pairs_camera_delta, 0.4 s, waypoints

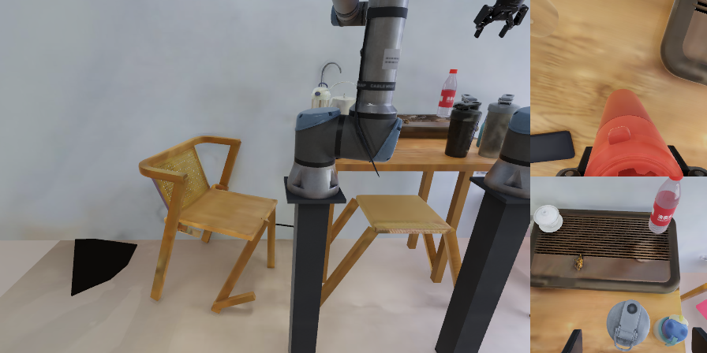R 794 -497 1079, -1 62 79, 100 -2 3, 88. L 441 -336 1202, -1 92 39, 96 -10 24, 63. Camera 384, 0 -92 -40

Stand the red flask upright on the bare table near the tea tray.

L: position x=+110 y=+29 z=-21 grip=-40
